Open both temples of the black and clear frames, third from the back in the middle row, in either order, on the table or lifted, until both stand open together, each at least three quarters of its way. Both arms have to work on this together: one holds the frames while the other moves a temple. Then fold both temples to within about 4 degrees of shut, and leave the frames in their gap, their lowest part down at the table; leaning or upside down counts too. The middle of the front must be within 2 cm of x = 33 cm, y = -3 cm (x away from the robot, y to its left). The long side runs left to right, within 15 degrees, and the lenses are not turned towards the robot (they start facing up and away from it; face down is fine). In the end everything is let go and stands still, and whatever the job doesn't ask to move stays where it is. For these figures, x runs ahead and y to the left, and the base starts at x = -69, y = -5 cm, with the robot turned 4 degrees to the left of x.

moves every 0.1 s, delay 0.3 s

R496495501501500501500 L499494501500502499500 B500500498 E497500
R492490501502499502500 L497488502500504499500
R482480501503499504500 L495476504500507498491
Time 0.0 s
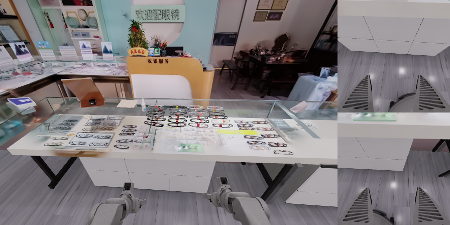C533 R563712350501586551600501498119e549609231 L449715345502587548600498499119e434609229 E500533

R475473501504498505500 L493468505500509497491
R464463502506498507492 L489455508501513497484
R459456502508497509492 L486447511501516496489
R454450503509497510491 L482438513501518496481
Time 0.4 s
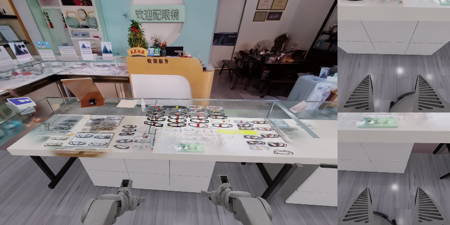C533 R559706351498584555600503499119e548609228 L448709346508587548600495492112e429607230 E500533

R454447503509497510495 L481434514502519496488
R452445503509497510492 L481432515502520496481
R452446503509497510495 L480433514501520496488
R452446503509497510492 L479432515502519497481
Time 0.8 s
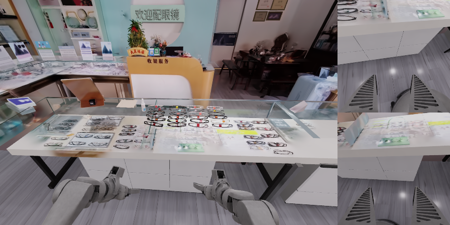C533 R544687354487576564599514503107e545607220 L445687349526585545595488470087e409600235 E500533

R453444505509497510494 L479432516502519497488
R453443505509497511491 L481435515502518496482
R454443506510497511495 L480438516502517496490
R454443506510497510492e496495490 L484448513502514497488e480448524
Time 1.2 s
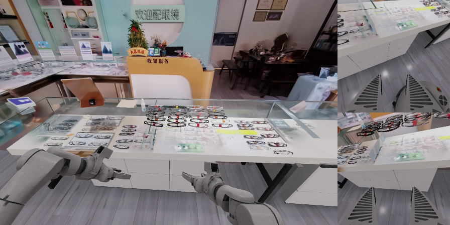C533 R526666356475565572596526510095e541604214 L439661354544582537582481445061e389582245 E500533

R454443506510497510495e497496493 L486456512502511498494e485452521
R459447505509497509492 L488468509502508500493
R461449505509497509495 L491476508502506500500
R467456505507498508494 L497487504501503499500
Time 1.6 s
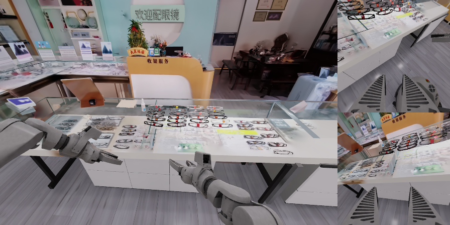C533 R507643359463550579591537519084e537601210 L434640358556578526566477429042e379563254 E500533

R473463504506499506500 L498494503e497486503
R481473503505499504500e503502501 Le497486502
R487481503504499503500e507504502 L496499502
R493491502 L498499502
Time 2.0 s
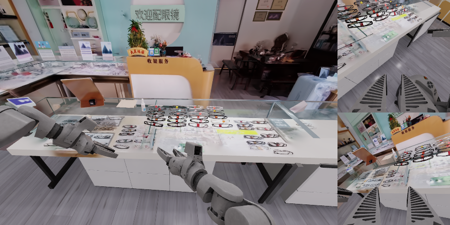C533 R492625361456537582586544527075e535600209 L432632360559577524561477424037e377555258 E500533

R497496501
R498499500
R498499500
hold
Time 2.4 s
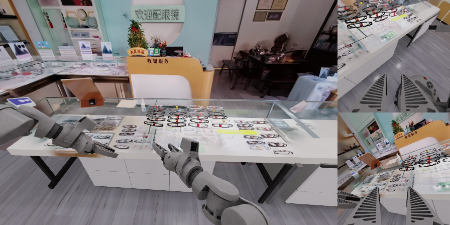C533 R488618362454532583584546529074e536600209 L432632360559577524561477424037e376552258 E500533

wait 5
B504503495
B508505491
B513508487
B516510486
B518512485
B519513485
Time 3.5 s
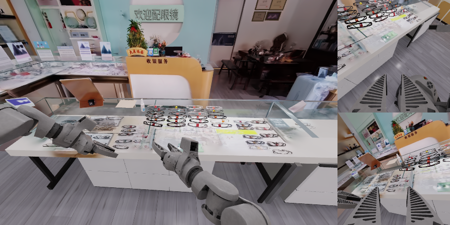C533 R488618362454531583584546529074e536601209 L432632361559577524561477424037e376552259 E500533

B519513485
B519513485
B519513486
B519513485
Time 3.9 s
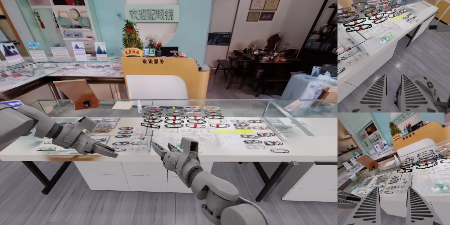C533 R490623361454531583584546529074e538606209 L433637359559577524561477424037e378557258 E500533

B519513485
B519513485
B519514485
B519514485
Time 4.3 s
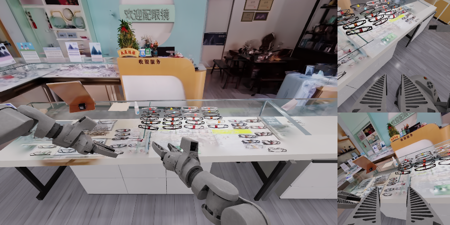C533 R486615364452531582583546531074e537597213 L430628362558577525562477425037e377548259 E500533

B518514485
B518513485
B518513486
B519513485
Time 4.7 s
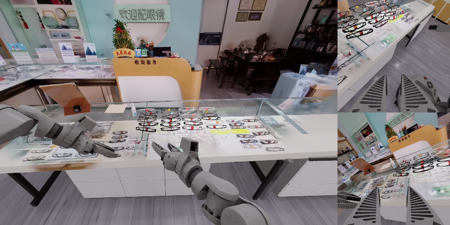C533 R490617362453531583584546530074e539599210 L434631360559577524561477424037e379551258 E500533

B519513485
B519513485
B519513485
B519513485
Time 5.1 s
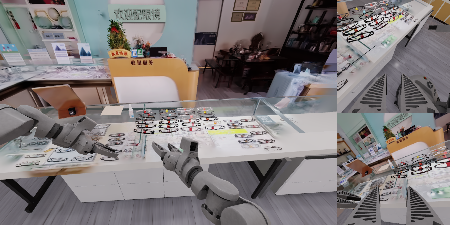C533 R488620366453531583584546530074e538603214 L432634364559577524561477424037e378554262 E500533

B518514485
B518514485
B518514485
B519514486
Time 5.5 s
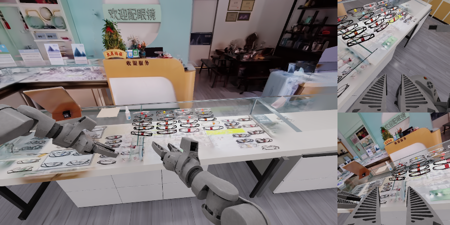C533 R492621359453531582583546531074e543604207 L436635357558577525562477425037e382555255 E500533

B519513485
B519513485
B519513485
B518513485
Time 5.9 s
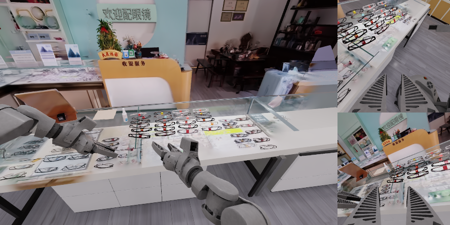C534 R488622356453531582583546530074e538604204 L432635354559577524562477425037e378555252 E500533

B518513485
B518514485
B518514485
B519514485
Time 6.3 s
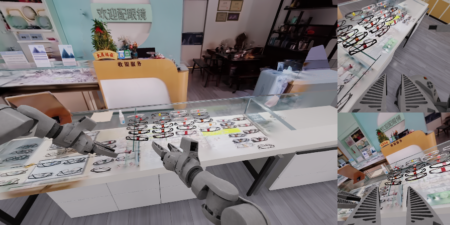C533 R491619363453531583584546530074e540602210 L434633361559577524561477424037e380553259 E500533

B519514485
B519513485
B518513485
B518513486
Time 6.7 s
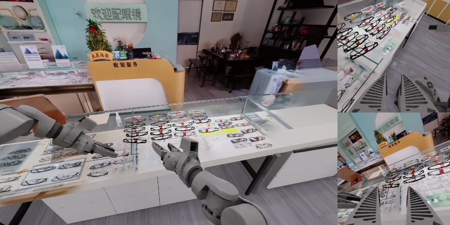C533 R492618361453531582584546530074e542600209 L436631359559577524561477425037e381552257 E500533

B518513486
B518513486
B518514485
B518514485
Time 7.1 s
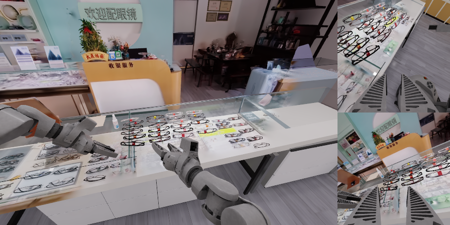C533 R491618369453531582583546531074e541601217 L435632366558577525562477425037e381552264 E500533

B518514485
B518514485
B518513485
B519513485
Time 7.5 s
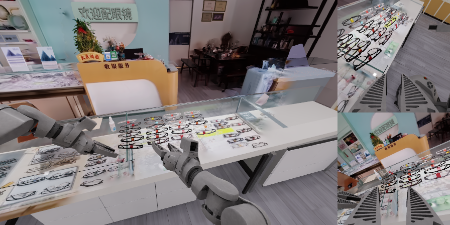C533 R491619362453531582584546530074e541601210 L435633360559577524561477424037e380553258 E500533

B519513485
B518513485
B518514485
B518514485
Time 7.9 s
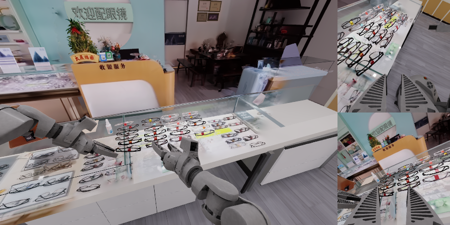C534 R491620361454531583584546529074e539602208 L435634360559577524561477424037e379554258 E500533

B518514485
B518514486
B518513485
B518513485
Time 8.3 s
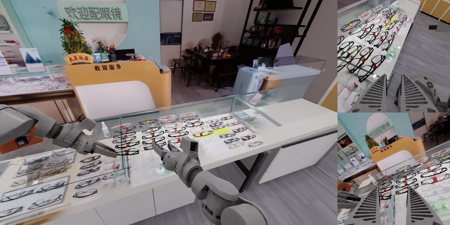C533 R491619366454531583584546529074e539601214 L435633365559577524561477424037e379553264 E500533

B518513485
B518514485
B518514485
B518514485
